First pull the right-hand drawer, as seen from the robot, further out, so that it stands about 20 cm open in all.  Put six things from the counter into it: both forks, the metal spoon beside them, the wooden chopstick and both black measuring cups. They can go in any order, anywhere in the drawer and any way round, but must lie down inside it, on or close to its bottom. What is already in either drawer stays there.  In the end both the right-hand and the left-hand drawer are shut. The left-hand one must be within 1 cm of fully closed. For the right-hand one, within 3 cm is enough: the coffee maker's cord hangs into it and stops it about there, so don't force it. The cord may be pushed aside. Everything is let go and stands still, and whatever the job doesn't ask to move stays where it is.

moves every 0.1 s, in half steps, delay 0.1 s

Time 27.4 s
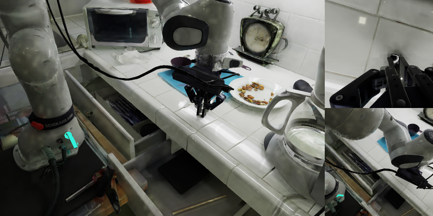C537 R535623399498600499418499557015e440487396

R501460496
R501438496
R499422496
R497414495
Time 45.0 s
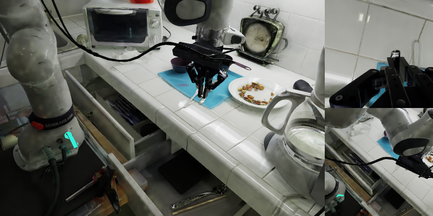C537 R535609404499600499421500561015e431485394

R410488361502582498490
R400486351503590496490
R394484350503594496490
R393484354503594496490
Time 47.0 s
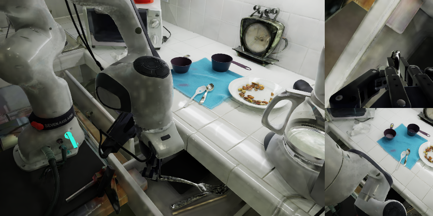C537 R500645351501600502521498598015e441489385

R605582416494422501490
R604576416496422501490
R594574423498426500490
R569576441500448500490
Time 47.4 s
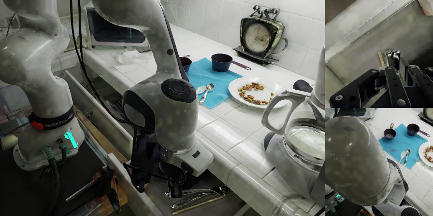C537 R512653343500600500487500599015e457496383

R548578457500466500490
R529570472500482500490
R519560481500490498490
R515544484
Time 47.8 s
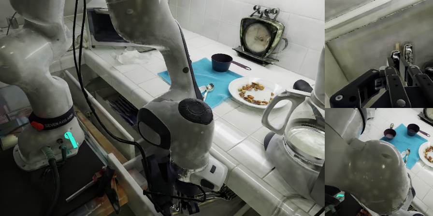C537 R518662339498600500470499595015e467503378

R513530484
R511520484499498496514
R511514484499498496514
R511514486499498496514
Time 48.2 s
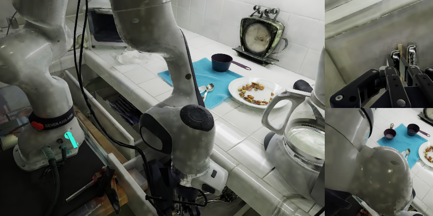C537 R519664338498600500469499595022e469505377

R508514487501498496507
R508514487
R506514487
R506514487
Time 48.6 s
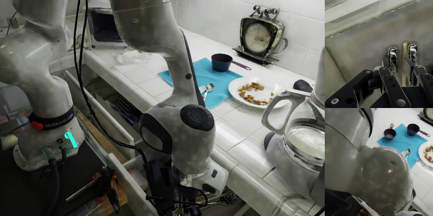C537 R519664338499600500470499595029e469505377

R506514487
R506514487
R506514489
R506514489
R504514490
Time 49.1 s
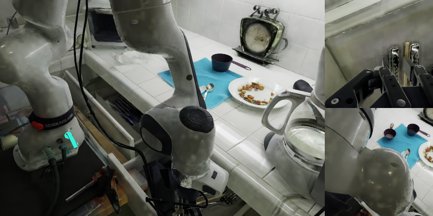C537 R519664338499600501469499595029e469505377

R503510494
R505508497
R505506497
R503506496
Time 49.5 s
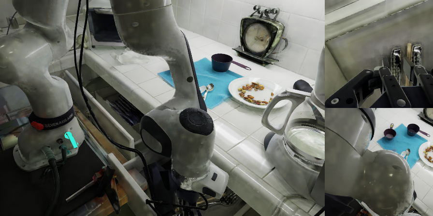C537 R519665337500600501469499595029e470506376

R503506496
R503506496
R503506496
R503506496
R501506496
R501506496
R500504498
hold
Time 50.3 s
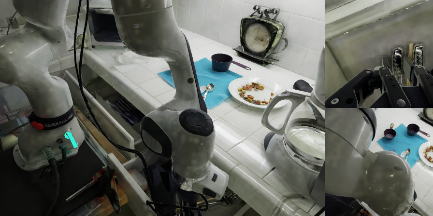C537 R520665337500600501469499595029e470506376

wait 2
R500486500
R498474500
R493434503
R488394508
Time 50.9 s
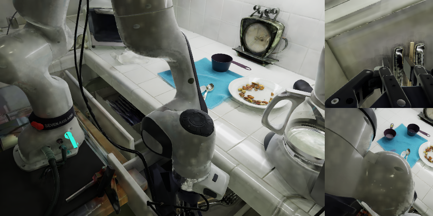C537 R521664336501600500469500595029e468504377

R481354515
R473330526
R468336535
R463354538
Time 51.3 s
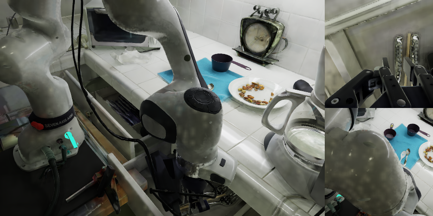C537 R522645335501600499467501594029e457496381

R463386536501502504500
R464412530
R467408525501494504500
R472394522501486504500
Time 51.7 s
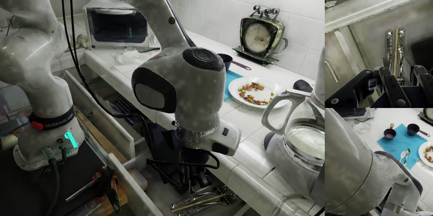C537 R521629338501600500465501594029e442489385

R480378535499478504500
R487366553499472504500
R501388591499466504500
R511414624500464502500
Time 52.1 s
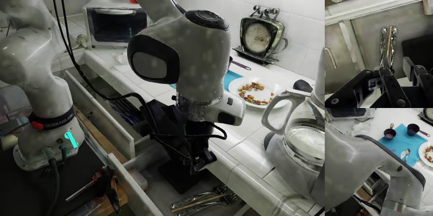C537 R521615342501600500455501589029e431486387

R520450658499462504500
R523478676499460506500
R524494683499462506500
R524498683499464506500
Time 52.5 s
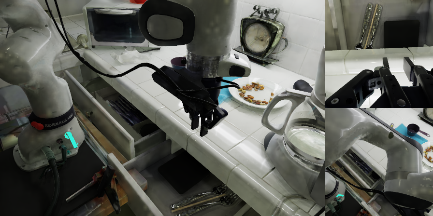C537 R528606364502600500437501578029e424485390

R526498683499466506500
R528498679499468506500
R535496674499470506500
R538496669499470506500
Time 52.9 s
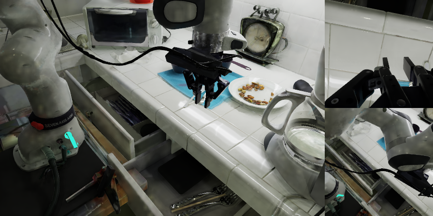C537 R534605396502600501420502560029e427485394

R538504648499474506500
R535512630497476506500
R525534591497484508500
R518552562497492508500
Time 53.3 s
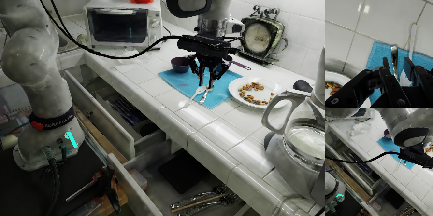C537 R540606418502600501411502546029e434486398

R511554532497500506500
R508548514
R503530505
R501512504
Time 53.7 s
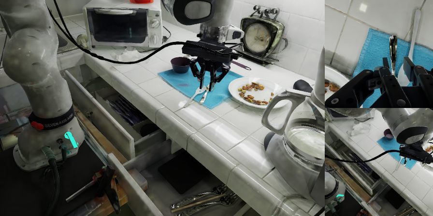C537 R541614422500600500410500544029e440487400

hold
R499496504
R499498504
R497498504
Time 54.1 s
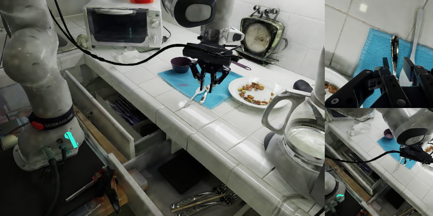C537 R541614422500600500410500545029e441488400

R497500504
R496500501
hold
hold
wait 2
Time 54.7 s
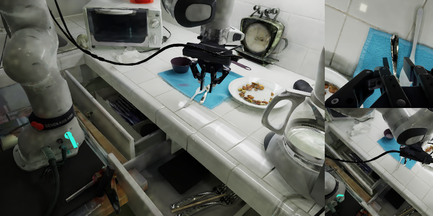C537 R541614422500600500411500545029e441488400

hold
hold
R498500498
R499500496
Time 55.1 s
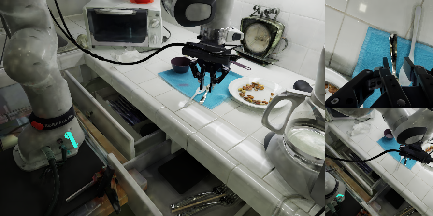C537 R541614423500600500411500546029e441488401

R499500496
R497512495500498502500
R496524497500496502500
R496538497
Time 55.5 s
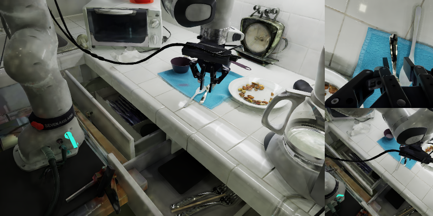C537 R541615423500600500412500547029e442488401

R498548500500494500500
R500548500500494498500
R500542500500494498500
R500528498
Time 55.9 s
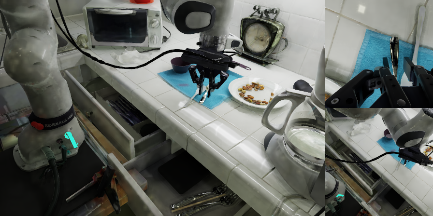C537 R541620423499600500412499547029e445489402

R500516498
R500506498500494498471
R500504498500494498471
R500502498500494498473
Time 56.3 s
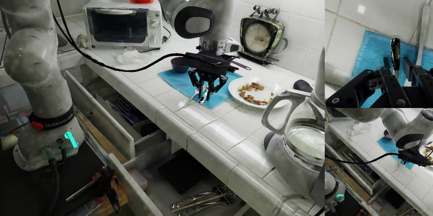C537 R541622423498600499411499546022e446490402

R501502496500496498483
R501504496500496498488
R501504496500496498488
R503494496500494498488
R505484495
R505462495
R505440495
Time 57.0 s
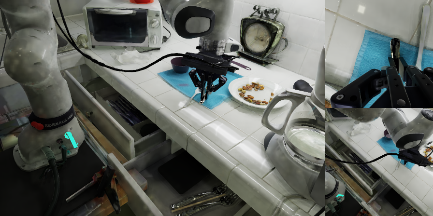C537 R541622423499600499412499547012e446489402

R501426494
R497418493
R495432495
R493446495
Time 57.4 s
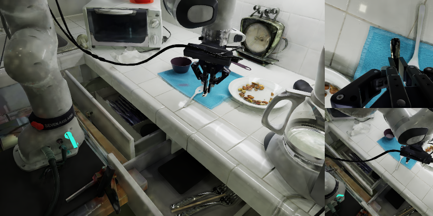C537 R542612423500600500412500547012e442488401

R493468493500494500490
R493482493
R493490493500494502490
R493494493500494502490
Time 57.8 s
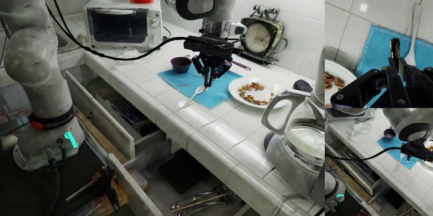C537 R542609423500600500412500547012e439487400

R493494495500494502490
R493494495500494502490
R493494495500494502490
R493494495500494502490
R495494495500494502490
R494492497
R496492497
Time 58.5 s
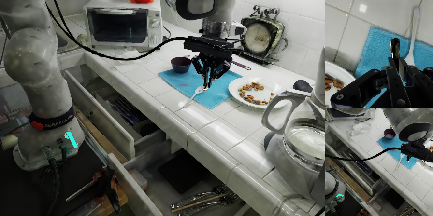C537 R542609422499600500411499546012e439487400

R498492498
R498494498
R498494498
R498494498
R498494498
R498494498
R500496498
R500496500
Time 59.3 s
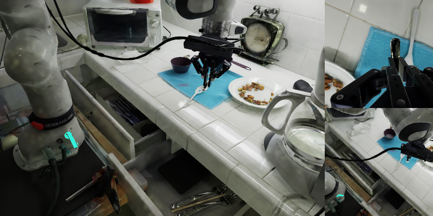C537 R542609422499600500411499545012e439487400

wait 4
R496500485500504500490
R493500472500508500490
R483498432500520500490
R473498398500530500490
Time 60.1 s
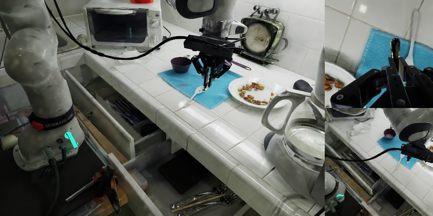C537 R542608419499600500412499547012e437487399

R459496359498542498490
R447494333498552498490
R441492322498556498490
R439492321498558498490
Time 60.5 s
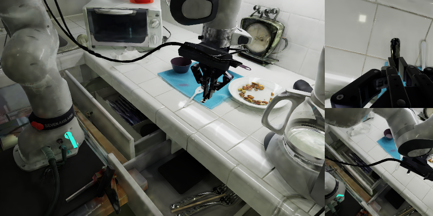C537 R537607396498600500424499565012e433486394

R438494325498560498490
R440494328498560498490
R442496330498560498490
R444496328498558498490
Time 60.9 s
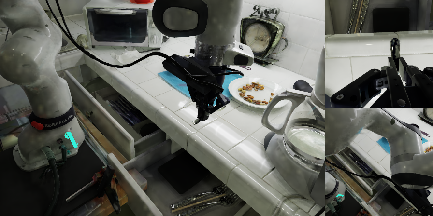C537 R529606368499600501445499584012e426485390

R447496333498558500490
R451498337498556500490
R463514360498550502490
R472532380496546501490
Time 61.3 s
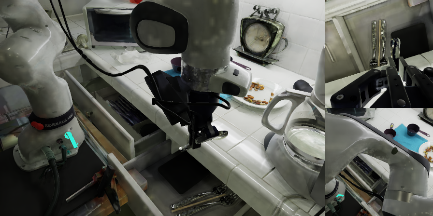C537 R520605342501600502469499595012e425485387

R488566417495532503490
R501594445496520501490
R513608472498512502490
R515612486498508500490
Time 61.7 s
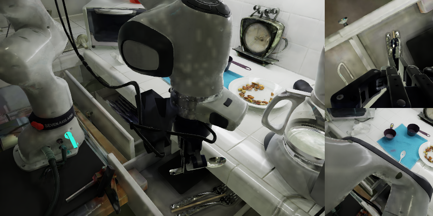C537 R517612333500600501480499598012e429486385

R512626492
R513638494
R513650498
R514658498
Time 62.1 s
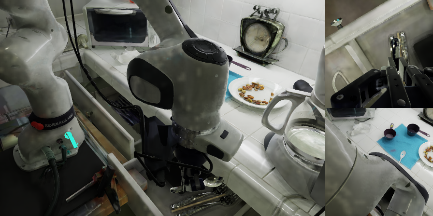C537 R518628332500600502482498598012e443489384

R536650502496494499490
R554638503496486501490
R574616505496480499490
R587600503496478497490
